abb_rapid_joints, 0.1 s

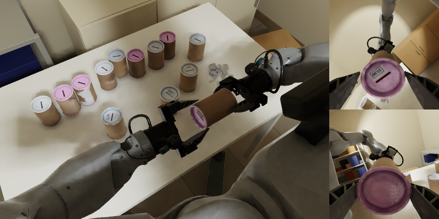R joints -29 -8 -10 -118 81 -15 54, 249 -65 281, 0 100 0, 94 0 -35, 70. L joints 161 26 -117 -122 -5 -47 20, 252 9 281, 0 -100 0, -71 0 -71, 83. Camera 8 273 852, 46 -29 -84, -54 -84 0
T_ROB_R: MoveAbsJ [-28.6,-7.6,-9.6,-117.6,80.9,-15.3,53.7], vmax, fine, tool0;
T_ROB_R: g_MoveTo 69.8;
T_ROB_L: MoveAbsJ [160.9,26.2,-116.8,-121.8,-4.6,-47.1,19.7], vmax, fine, tool0;
T_ROB_L: g_MoveTo 82.6;

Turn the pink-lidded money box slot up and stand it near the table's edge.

T_ROB_R: g_MoveTo 58.2;
T_ROB_L: MoveAbsJ [161.1,27.8,-116.9,-122.2,-4.9,-45.8,20.6], vmax, fine, tool0;
